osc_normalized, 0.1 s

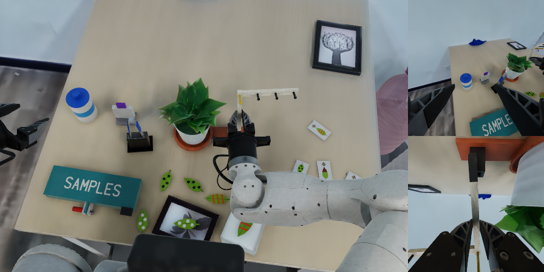R 505 -59 144, 98 13 -18, -13 99 0, 12. L 356 415 285, 77 -29 -57, -34 -94 1, 80. Camera 20 -25 988, 43 6 -90, 13 -99 0

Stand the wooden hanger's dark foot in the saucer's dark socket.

[-0.001, 0.006, -0.002, -0.003, -0.001, 0.002, 1.00, 0.000, 0.000, 0.000, 0.000, 0.000, 0.000, -1.00]
